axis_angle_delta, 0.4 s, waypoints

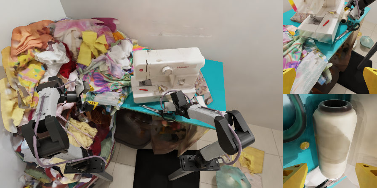R 338 -243 53, 61 -22 -76, 79 8 61, 64. L 298 258 219, 32 -84 -45, -93 -36 1, 92. Camera -140 27 888, 56 -2 -83, -2 -100 2

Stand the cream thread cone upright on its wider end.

right position: 1.3 -0.3 -1.8; rotation: 0.79 0.56 0.24 1.3; gripper: 6.4
left position: -0.1 0.0 -0.1; rotation: -0.06 0.99 0.13 0.4; gripper: 9.4
